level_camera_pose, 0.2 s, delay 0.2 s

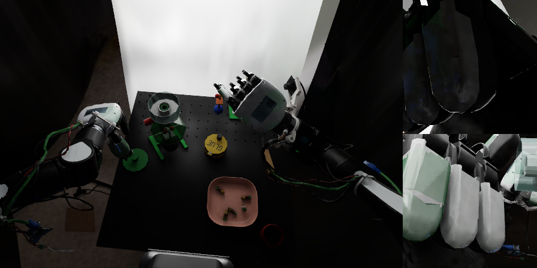R 64 503 405, -75 53 40, 56 83 -5, 30, tips 38 100 70, 40 44 75, 24 75 5, 40 72 -8, 55 71 -20. L -192 639 349, 50 86 11, -24 2 97, 49, tips 17 -109 82, 17 -34 85, 14 -73 18, 31 -74 7, 48 -74 -3. Camera 740, 1 86 51, 100 -1 0
R516626351425553540556583495030t500500500i500500500m500500500r500500500l500500500 L452660337550586511476502597049t500500500i500500500m500500500r500500500l500500500

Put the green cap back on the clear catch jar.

R516626351425553540556583495036 L451665335548587512472502596037t501504500i500496499
